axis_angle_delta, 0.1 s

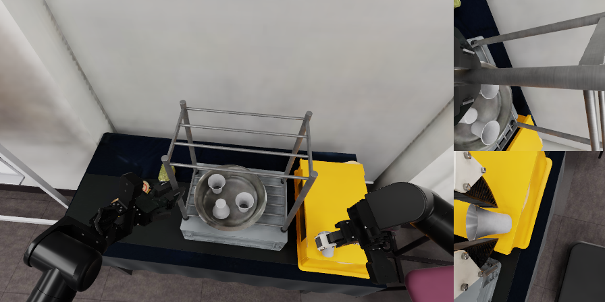R 426 -306 168, 8 2 -100, -25 97 0, 52. L 493 192 349, 74 -47 -47, -53 -85 0, 18. Camera 152 3 1051, 57 7 -82, 12 -99 0

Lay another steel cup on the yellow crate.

right position: 0.6 0.2 -1.0; rotation: -0.34 0.94 -0.03 2.7; gripper: 1.0
left position: 0.0 0.0 0.0; rotation: -0.17 0.13 -0.98 0.1; gripper: 0.0
